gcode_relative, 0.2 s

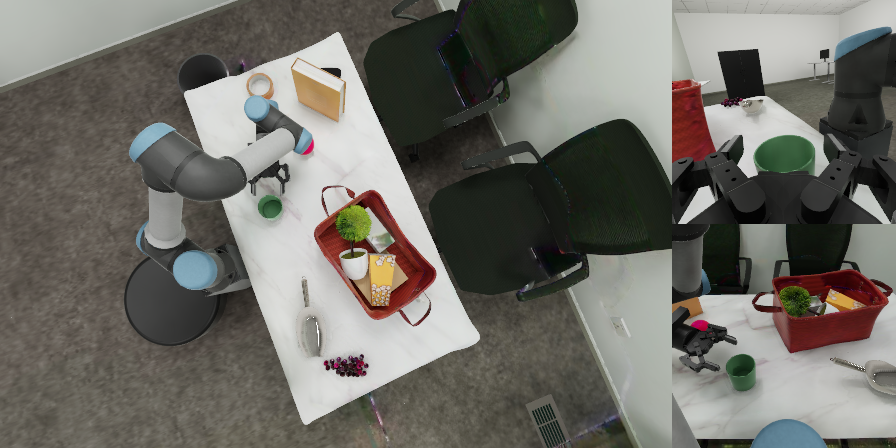R 290 140 112, -42 -90 -11, -90 43 -9, 85. Camera 383 -184 1508, 5 10 -99, 90 -43 0

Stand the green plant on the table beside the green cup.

G91 G1 X3.4 Y-8.1 Z14.8 A-0.7 B-5.2 C-6.1 S81.0
